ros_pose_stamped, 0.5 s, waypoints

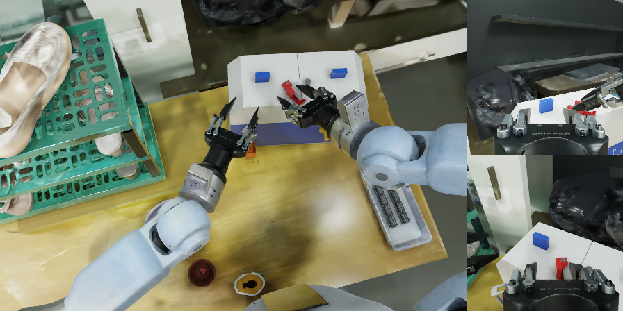R 506 -145 346, 75 27 -60, 33 -95 -1, 50. L 493 -40 369, 76 -61 -21, -62 -78 1, 52. Camera 170 71 1178, 26 -7 -96, -26 -97 0
right_pose: {position: {x: 0.5056, y: -0.1453, z: 0.3458}, orientation: {x: -0.883, y: -0.145, z: -0.438, w: 0.080}}
right_gripper: {position: 0.0504}
left_pose: {position: {x: 0.4928, y: -0.0404, z: 0.3691}, orientation: {x: 0.736, y: -0.255, z: 0.591, w: 0.210}}
left_gripper: {position: 0.0516}

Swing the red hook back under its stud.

right_pose: {position: {x: 0.5115, y: -0.1504, z: 0.3341}, orientation: {x: -0.888, y: -0.141, z: -0.432, w: 0.071}}
right_gripper: {position: 0.0505}
left_pose: {position: {x: 0.4934, y: -0.0393, z: 0.3655}, orientation: {x: 0.739, y: -0.254, z: 0.589, w: 0.209}}
left_gripper: {position: 0.0519}
